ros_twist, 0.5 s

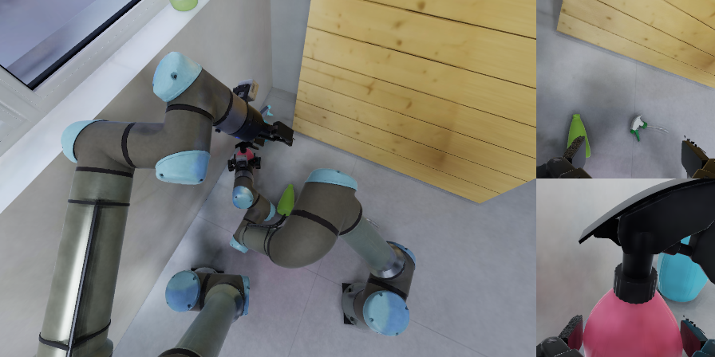R 574 208 78, 87 15 -46, 17 -98 0, 87. L 391 42 472, 22 -51 -83, -25 -85 45, 87. Camera 59 15 965, 41 7 -91, 9 -99 -4

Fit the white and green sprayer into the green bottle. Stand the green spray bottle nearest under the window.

right_twist: {linear: {x: -0.044, y: -0.007, z: 0.039}, angular: {x: 0.00, y: 0.00, z: 0.00}}
right_gripper: {position: 0.088}
left_twist: {linear: {x: 0.000, y: 0.000, z: 0.000}, angular: {x: 0.00, y: 0.00, z: 0.00}}
left_gripper: {position: 0.087}
